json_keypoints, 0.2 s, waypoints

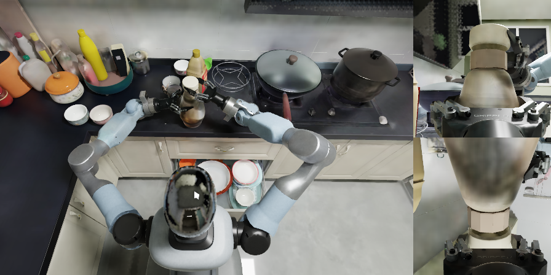R 596 35 282, 42 88 23, -90 43 -1, 70. L 595 20 179, 4 -97 22, -100 -4 0, 98. Camera -157 -27 980, 55 -2 -83, 1 -100 3
{"right": {"points": [545.7, -70.2, 253.9, 636.2, 15.9, 282.7, 554.9, 54.6, 281.5]}, "left": {"points": [590.7, 137.1, 152.5, 536.6, 17.8, 179.4, 654.3, 22.6, 179.0]}}

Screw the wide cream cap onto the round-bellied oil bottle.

{"right": {"points": [546.9, -71.9, 243.7, 634.3, 15.3, 272.5, 560.5, 50.7, 272.9]}, "left": {"points": [590.4, 137.1, 152.7, 556.3, 18.6, 179.5, 634.2, 21.7, 179.2]}}
